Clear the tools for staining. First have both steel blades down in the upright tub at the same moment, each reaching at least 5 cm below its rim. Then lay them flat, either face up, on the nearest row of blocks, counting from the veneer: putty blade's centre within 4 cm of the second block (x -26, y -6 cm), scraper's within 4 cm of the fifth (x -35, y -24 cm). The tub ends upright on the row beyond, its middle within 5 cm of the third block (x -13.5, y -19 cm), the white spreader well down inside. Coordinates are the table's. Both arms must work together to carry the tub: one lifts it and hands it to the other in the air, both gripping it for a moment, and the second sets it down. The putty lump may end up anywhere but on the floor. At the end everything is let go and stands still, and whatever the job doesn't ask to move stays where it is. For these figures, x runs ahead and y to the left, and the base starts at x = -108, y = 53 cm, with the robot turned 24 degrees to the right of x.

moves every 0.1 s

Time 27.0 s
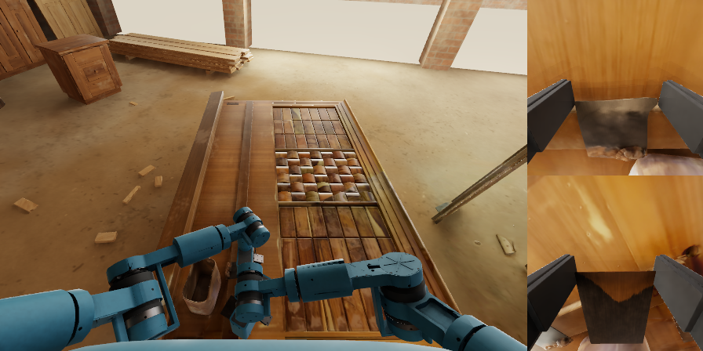C543 R494707316500600500451500413061e566615306 L487714359500600499499499400069e436620307 E500543

L500500500500500500489
L501500500500500500486
L501500500500500500487
L500494500500500500488
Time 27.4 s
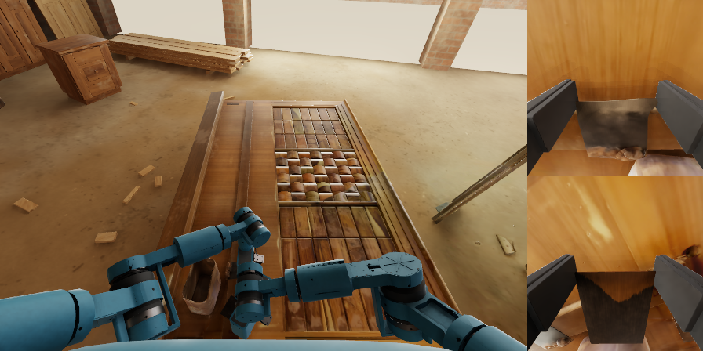C543 R494707316500600500451500413061e566615306 L488714358500600499499499400065e436620307 E500543

L500488500500500500488
L500486500
L500492500
L500493501
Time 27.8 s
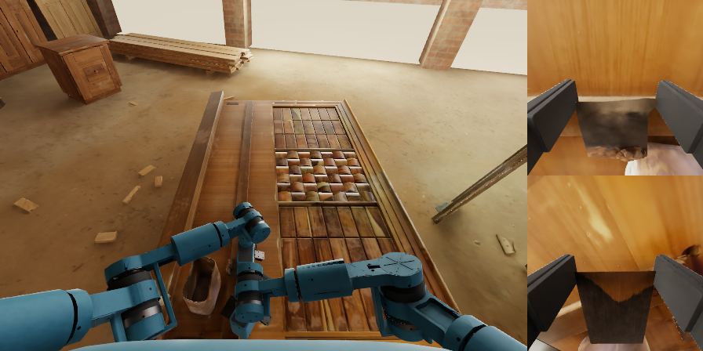C543 R494707316500600500451500413061e566615306 L488709359501600499499499400065e435620308 E500543

L500489500
L501488500
L500494501
hold
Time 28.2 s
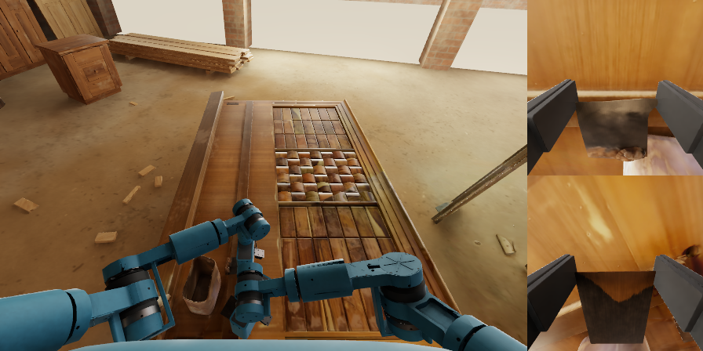C543 R494707316500600500451500413061e566615306 L488706359501600499499499400065e434620308 E500543

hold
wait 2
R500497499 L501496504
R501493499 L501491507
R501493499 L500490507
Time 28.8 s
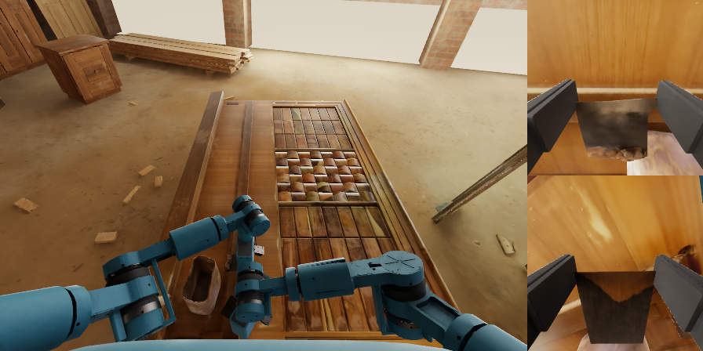C543 R494705316500600500451500413061e567614306 L488704361501600499499499400065e434619309 E500543

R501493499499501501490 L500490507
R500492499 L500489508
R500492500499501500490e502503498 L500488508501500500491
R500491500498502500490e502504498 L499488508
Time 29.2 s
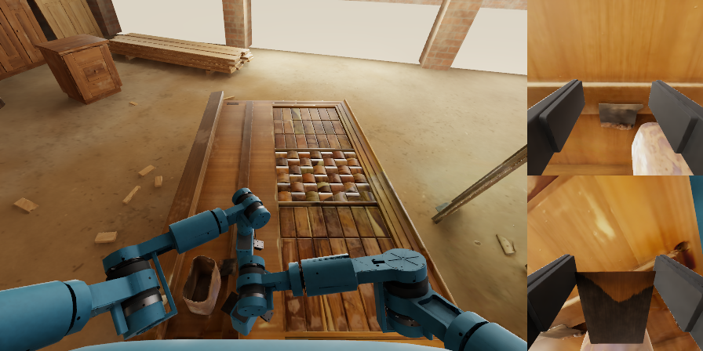C543 R494701316499600499450499413061e568614307 L487699364500600500499500400054e434616311 E500543

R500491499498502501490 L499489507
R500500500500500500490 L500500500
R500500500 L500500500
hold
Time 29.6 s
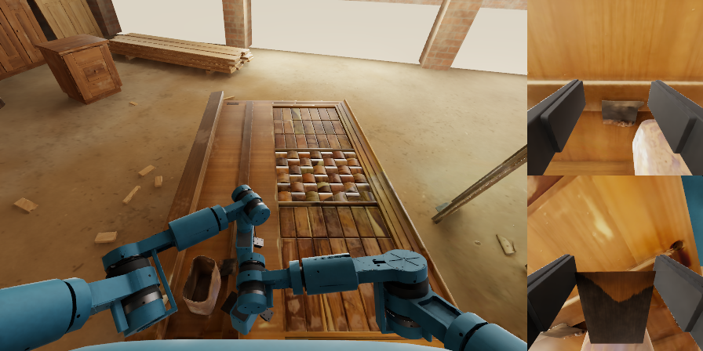C543 R494700316499600498449498414061e568614307 L487698364500600500500500400053e434615312 E500543

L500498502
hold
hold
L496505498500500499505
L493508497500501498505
